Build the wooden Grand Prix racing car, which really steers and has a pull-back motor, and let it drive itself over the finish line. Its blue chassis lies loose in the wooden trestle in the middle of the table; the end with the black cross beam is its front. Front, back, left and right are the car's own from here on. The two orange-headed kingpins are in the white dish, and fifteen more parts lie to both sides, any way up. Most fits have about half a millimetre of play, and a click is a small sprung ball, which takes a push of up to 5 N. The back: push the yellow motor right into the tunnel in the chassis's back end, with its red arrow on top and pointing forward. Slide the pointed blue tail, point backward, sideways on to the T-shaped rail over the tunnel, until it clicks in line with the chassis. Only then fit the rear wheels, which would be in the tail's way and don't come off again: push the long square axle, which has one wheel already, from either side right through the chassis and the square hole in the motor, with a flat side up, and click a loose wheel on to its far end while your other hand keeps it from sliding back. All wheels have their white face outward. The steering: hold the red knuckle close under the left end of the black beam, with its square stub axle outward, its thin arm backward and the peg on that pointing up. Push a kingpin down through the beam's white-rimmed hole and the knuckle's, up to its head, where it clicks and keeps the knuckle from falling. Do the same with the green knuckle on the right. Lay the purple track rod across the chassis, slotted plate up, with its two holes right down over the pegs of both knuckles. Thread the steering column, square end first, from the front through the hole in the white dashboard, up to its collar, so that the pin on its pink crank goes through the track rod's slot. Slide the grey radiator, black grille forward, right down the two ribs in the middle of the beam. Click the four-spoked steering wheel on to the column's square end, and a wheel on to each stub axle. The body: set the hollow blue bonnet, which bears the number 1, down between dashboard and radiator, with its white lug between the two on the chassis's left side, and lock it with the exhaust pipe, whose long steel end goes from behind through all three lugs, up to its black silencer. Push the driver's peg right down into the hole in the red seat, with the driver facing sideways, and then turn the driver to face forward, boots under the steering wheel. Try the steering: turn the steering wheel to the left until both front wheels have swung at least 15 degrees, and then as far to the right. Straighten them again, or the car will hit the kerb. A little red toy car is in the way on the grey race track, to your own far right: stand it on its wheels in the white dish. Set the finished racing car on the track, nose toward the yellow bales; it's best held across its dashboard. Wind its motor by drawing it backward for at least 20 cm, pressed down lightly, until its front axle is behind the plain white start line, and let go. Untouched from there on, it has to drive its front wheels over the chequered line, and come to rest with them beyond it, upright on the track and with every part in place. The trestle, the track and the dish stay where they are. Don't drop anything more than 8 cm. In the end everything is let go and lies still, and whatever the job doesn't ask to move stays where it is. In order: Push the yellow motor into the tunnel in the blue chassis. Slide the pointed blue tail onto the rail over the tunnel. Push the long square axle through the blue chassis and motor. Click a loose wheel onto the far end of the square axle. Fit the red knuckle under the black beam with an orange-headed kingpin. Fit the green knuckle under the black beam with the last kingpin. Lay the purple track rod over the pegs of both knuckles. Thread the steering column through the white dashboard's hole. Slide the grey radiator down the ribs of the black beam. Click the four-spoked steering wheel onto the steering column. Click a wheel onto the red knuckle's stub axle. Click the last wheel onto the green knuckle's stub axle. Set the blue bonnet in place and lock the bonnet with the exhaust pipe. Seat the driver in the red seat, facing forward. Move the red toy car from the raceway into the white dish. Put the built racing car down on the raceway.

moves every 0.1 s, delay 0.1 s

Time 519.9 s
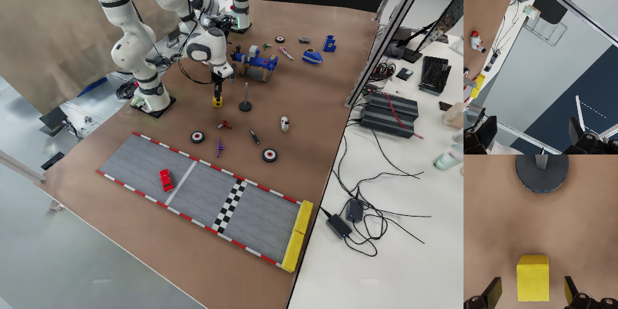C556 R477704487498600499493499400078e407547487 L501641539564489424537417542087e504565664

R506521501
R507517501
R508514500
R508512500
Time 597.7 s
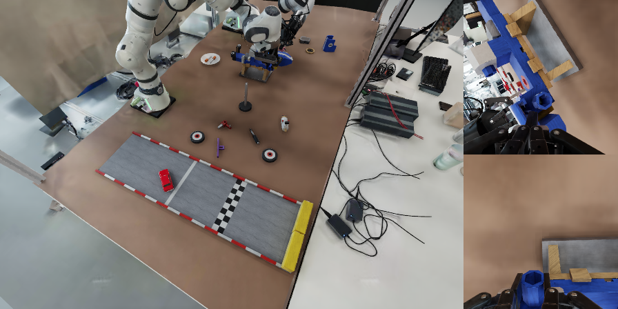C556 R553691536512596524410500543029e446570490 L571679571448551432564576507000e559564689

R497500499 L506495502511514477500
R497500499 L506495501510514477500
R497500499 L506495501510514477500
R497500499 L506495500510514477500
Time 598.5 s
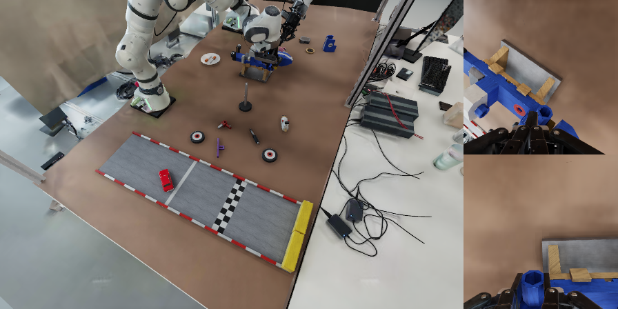C556 R553691536512596524410500543029e446570490 L569675573456582462589545494000e547558686

R497500499 L505494495508515478500
R497500499 L505495493508515478500
R497500499 L504496492508515478500
R497500499 L504498492508515479500
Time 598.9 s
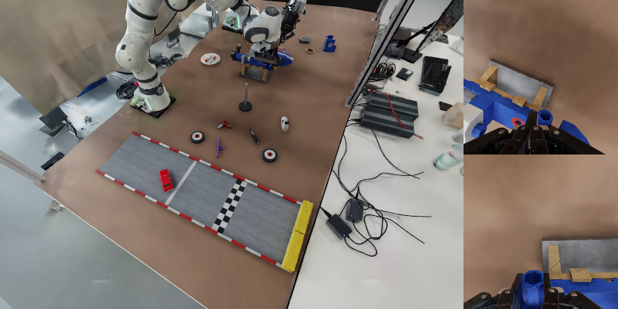C556 R553691536512596524410500543029e446570489 L568675573469592477594528482000e543557683

R497500499 L503500491508516479500
R497500500 L504502492508516480500
R497500499 L504503492508516480500
R497500499 L505508490508515481500
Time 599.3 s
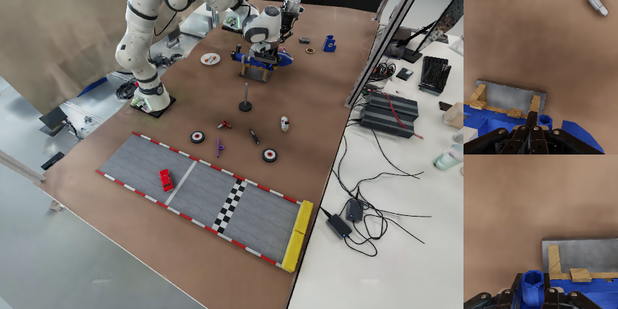C556 R553691536512596524410500543029e446570489 L567675573485598489594511469000e539557681

R497500500 L505512488508514483500
R497500499 L505511488505510488500
R497500499 L505512486503506493500
R497500499 L506512487501503496500
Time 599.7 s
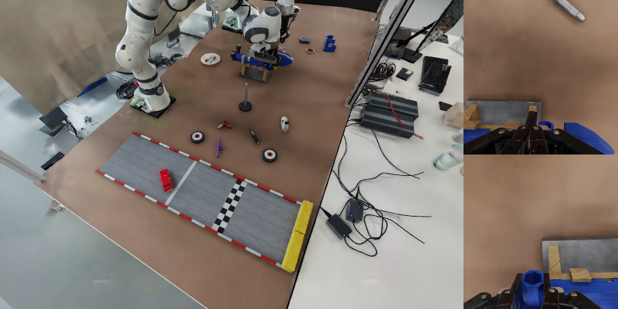C556 R553691536512596524410500543029e446570489 L566678572497600496591501459000e537558678

R497500499 L507512487500502498500
R497500499 L507512487
R497500500 L505512485
R497500500 L505512484499502498500
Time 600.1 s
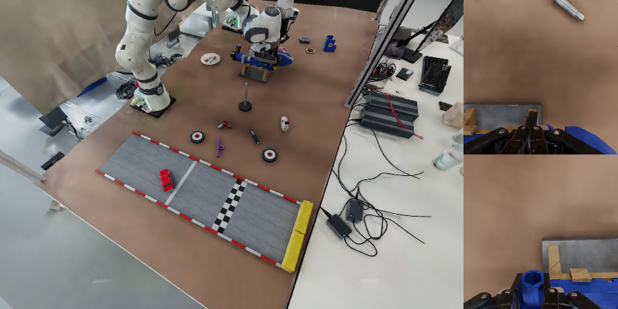C556 R553691536512596524410500543029e446570489 L567681572497600498591502459000e538559676

R497500500 L504511484499502497500
R497500499 L505508484498502497500
R498500499 L505505484498501497500
R497500499 L505503485498501498500
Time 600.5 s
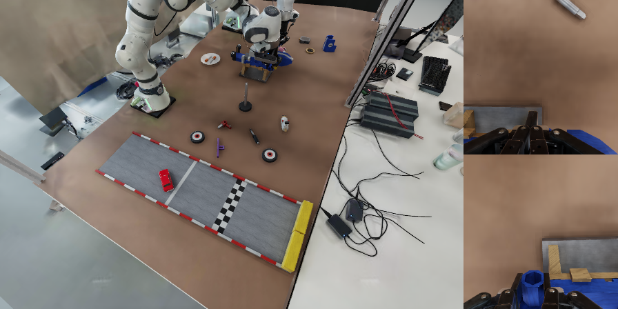C556 R553691536512596524410500543029e446570489 L566683572497600499591502458000e539560675

R497500499 L506503485498501498500
R497500499 L506503486498501498500
R498500500 L505503487498501498500
R498500500 L503503490
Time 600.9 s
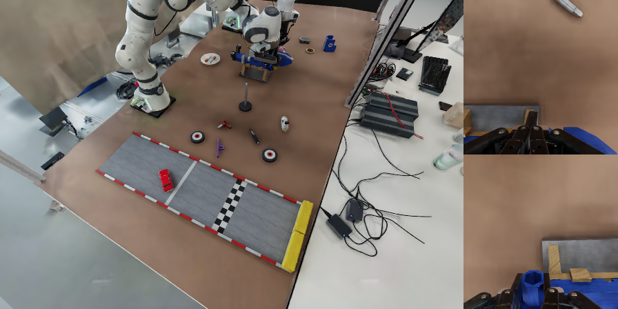C556 R553691536512596524410500543029e446570489 L567683570498600498591501458000e539561674

R498500500 L501502494
R498500500 L500501498
R498500499
R498500499 L500498501
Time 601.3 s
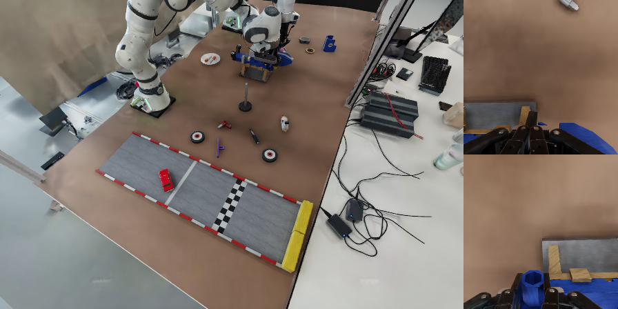C556 R553691536512596524410500543029e446570489 L568684568499600497590500457000e540562673

R498500500 L500498502
R498500500 L500498502
R498500500 L500499502
R498500499 L500499502
R498500500 L500499502
R498500500 L500499502
R498500500 L500499502
R498501500 L500499502
R498501500 L500499502
R498500500 L499499502
R498500500 L499499502
R498500500 L499499502
R498500500 L499499502
R498500500 L499500502
R498500500 L499500502
R498500500 L499500502
R498500500
R498500500
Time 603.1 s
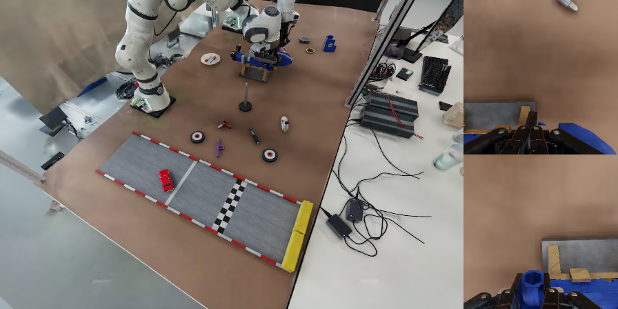C556 R553691536512596524410500543029e446569489 L568683568499600497590500457000e539562673

R498500500
R498500500 L498500498
R498500500 L497500495
R498500500 L496501492
R498501500 L495501490
R499500501 L494501486
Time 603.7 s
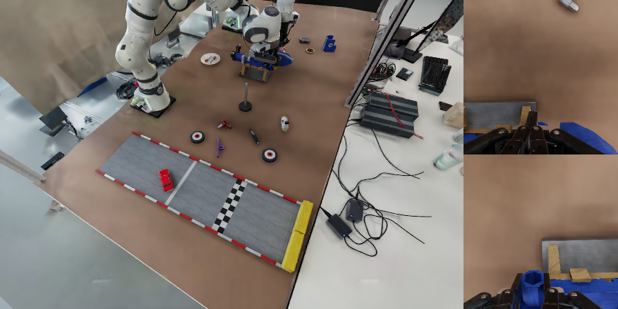C556 R553691536512596524410500543029e446569489 L567683568499600497590500457000e539562673

R499500503 L494500483499500501500
R500499505 L494500481498500501500
R501499507501500500490 L494501479497500501500
R501499507 L494503478
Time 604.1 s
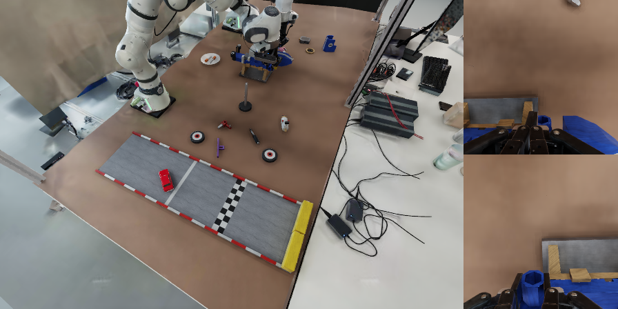C556 R553691536512596524410500543029e446569489 L565682566499600496590499457000e538562672

R501499507 L494505476
R501499507 L493505473
R501499507 L492505470
R501499507 L491505468
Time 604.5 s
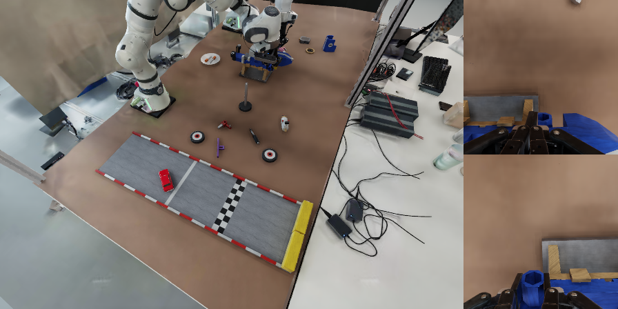C556 R553691536512596524410500543029e446569489 L564682565499600496590499457000e538562672

R501499507 L491505468
R501499507 L493505470
R501499507 L494505472
R501499507 L495505473
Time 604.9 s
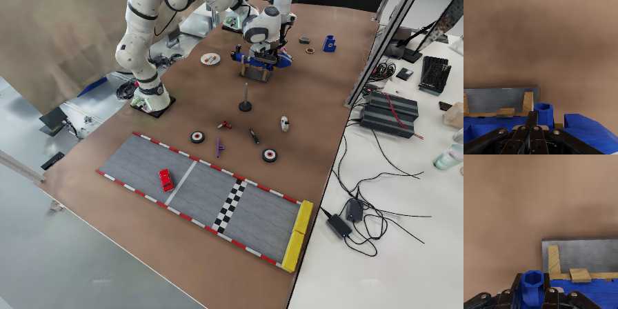C556 R553691536512596524410500543029e446569489 L562683561499600495590499457000e538564670

R501499507 L495505474
R501499507 L497504477
R501499507 L498504480
R501498507 L499504483
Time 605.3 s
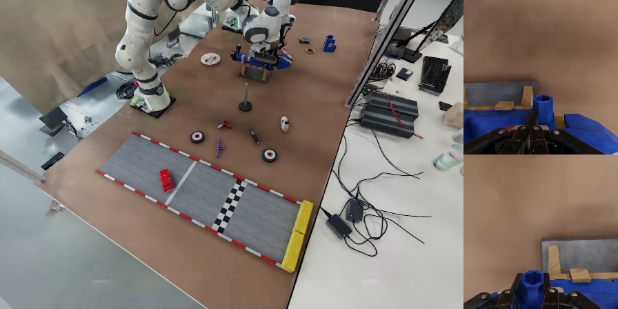C556 R553691536512596524410500543029e446569489 L561683559499600494590498457000e538565668

R501498507 L499504483
R501499507 L499504483
R501499507 L499503483
R501499507 L498502484
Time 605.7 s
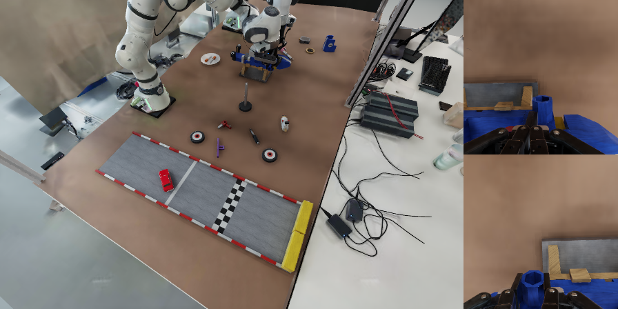C556 R553691536512596524410500543029e446569489 L561683559499600495590499457000e539565668

R501499507 L498502484
R501498507 L498502484
R501499507 L498502484
R499499503 L498501493
R498500499500500500490 L499500501500500500500
R498500499
R497500499
R497500499500500500517 L502486506
R497500499500500500517 L504471510
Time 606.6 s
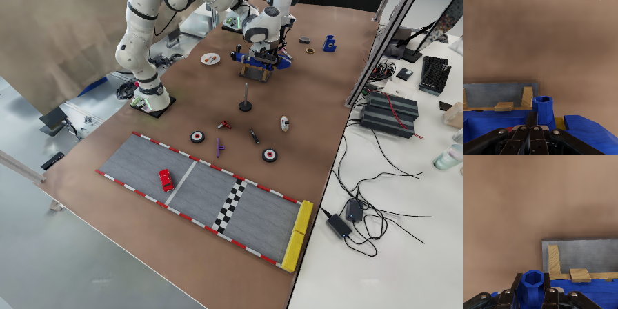C556 R553691536512596524410500543029e445569489 L561684559499600495590499457000e538565668

R498500499500500500517 L505467512
R501498499500500500511 L505458519498500506540
R505496498 L503455525496501513540
R504480494 L501460529494502519540
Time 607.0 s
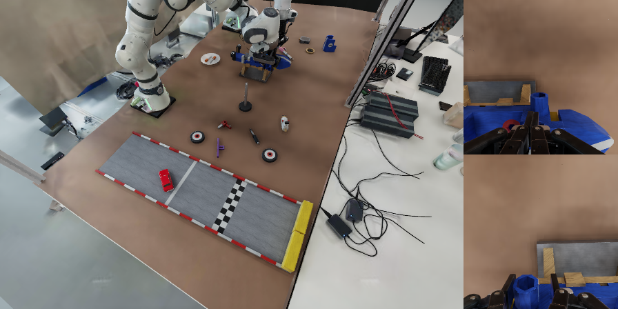C556 R551692537511596524410499543046e445569489 L563674560497600492591500458012e538562673

R502466490 L500467530493502522540
R501462489 L498477526494502518540
R498456486500499500540 L494482522495502517540
R496453484501498501540 L490484519495503517540
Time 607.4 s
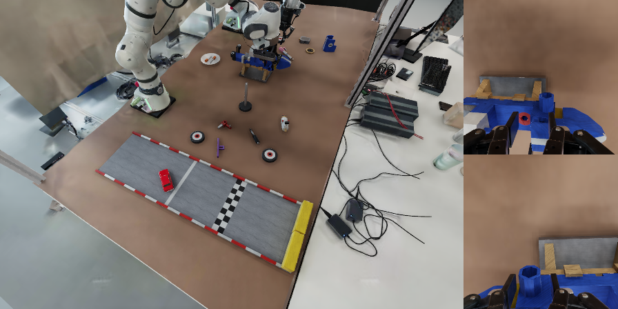C556 R551684535511596524410500543049e441566489 L565667567480597486590513458049e539557680

R495451483501497502539 L489483518494503518538
R497463486501497501530 L491485514495503514529
R494466481502496502522 L493484515494503514520
R492468476503494503513 L492483516493502515510
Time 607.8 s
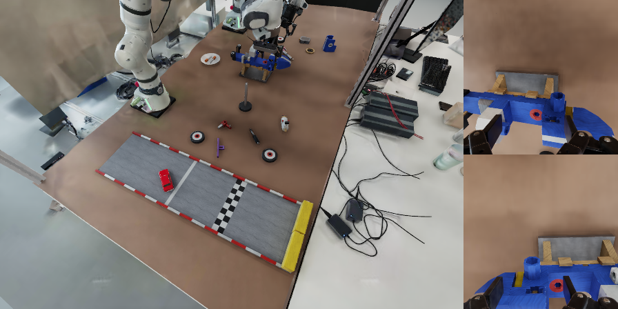C556 R548672531509597524409498541083e435561488 L564664570466593483587523457086e540556683

R489467470504493504505 L491482517493502517500
R493473475504494502500 L493484515494502513500
R491476472505494502500 L493484515493502513500
R488479469506493502500 L491483515493502514500
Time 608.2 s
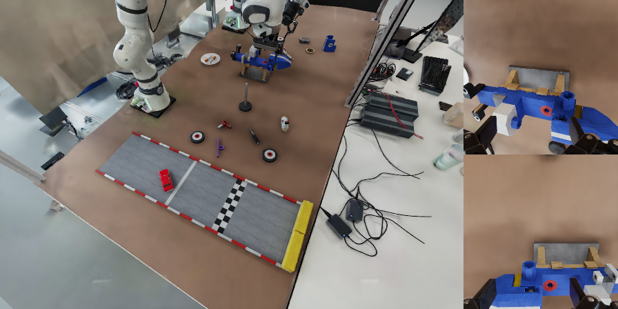C556 R544664523503596528407493536088e431557485 L563662574455587478583532455087e542555686

R484481464506492503500 L490481517492502516500
R489485469505494501500 L493483514493502513500
R488487467506494501500 L494483514492502513500
R485490466507494500500 L492482514492502515500
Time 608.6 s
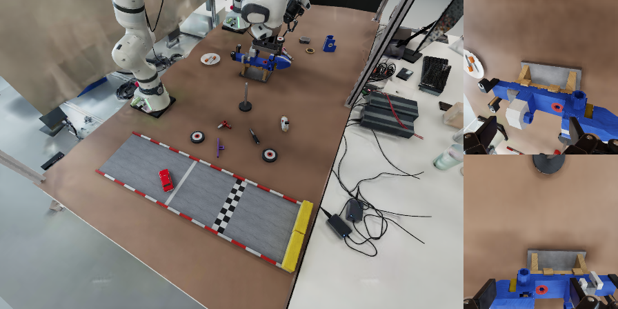C556 R540660514498595532405488530088e428555482 L563659578445579475579540453087e543555689

R481492461508493500500 L491481515491502516500
R486493467506495500500 L493484512492502513500
R486496465506495499500 L494484512491501513500
R485498464507494499500 L493483512491501515500
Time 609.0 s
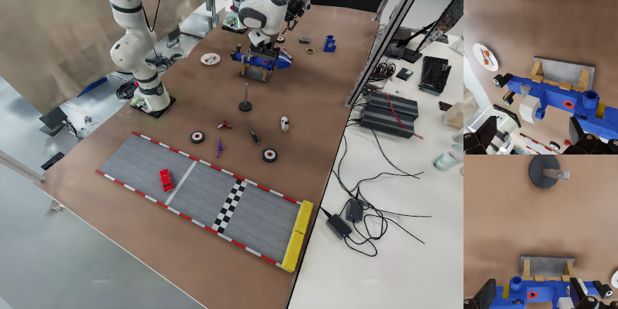C556 R534659504495592539404485523088e425554479 L561657583435571472573548451087e545555691

R482500460508494498500 L492481514490501517500
R487500466507495498500 L494484511491501513500
R486502465507496497500 L495484510491501514500
R485505465508495497500 L495484510491501515500
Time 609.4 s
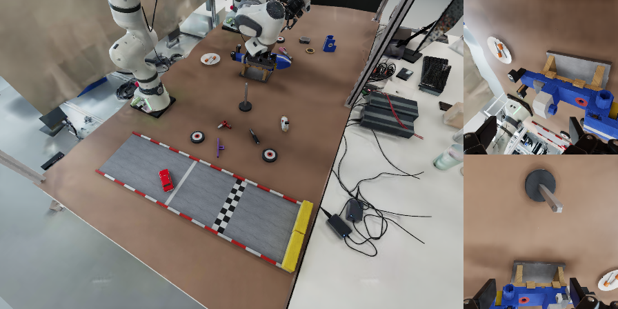C556 R528661494493589545403483517088e423553477 L560655587427561469567554449087e547555692

R482508461510495496500 L494483511490501517500
R487506468508496497500 L497486507491500514500
R487510467508496495500 L498486508490500514500
R487513468509496494500 L497485509489500515500
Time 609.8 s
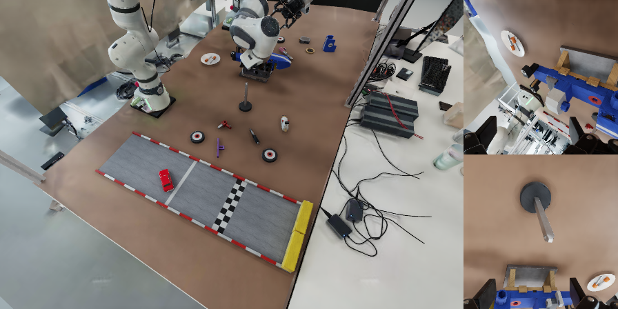C556 R522664485492585552402484512088e422553473 L559652592420550467559560446087e549556694

R485518465510495494500 L496483511489500517500
R489515470508497495500 L498485508490500514500
R491521472508497494500 L499486508490500514500
R493527475509497493500 L499485508489500515500
